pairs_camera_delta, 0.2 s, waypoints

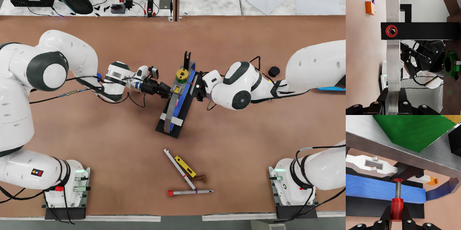R 116 -145 1011, -33 -27 90, 28 -94 -18, 16. L 19 -93 994, 93 33 -15, -2 -36 -93, 17. Camera 1046, 0 -36 -93

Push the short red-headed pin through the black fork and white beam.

R: position x=-5 y=-2 z=+1 rotation rx=-0.1 ry=-0.1 rz=+0.2 grip=-16 | L: position x=+0 y=+0 z=+0 grip=-16
